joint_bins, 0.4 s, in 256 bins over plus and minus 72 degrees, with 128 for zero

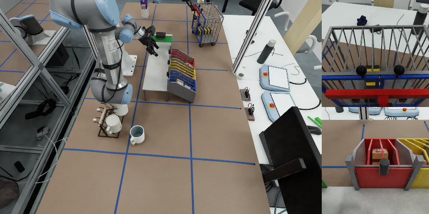R joints 5 -60 127 -111 54 86, 341 -95 227, 64 -1 -77, -1 -100 0, 88. L joints -54 -105 -119 -95 -89 -66, 612 407 315, 62 16 -77, 24 -97 -1, 17. Camera 436 -1135 1007, -4 57 -82, 100 7 0

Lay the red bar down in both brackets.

128 128 128 128 128 128 255 130 127 137 119 129 127 1
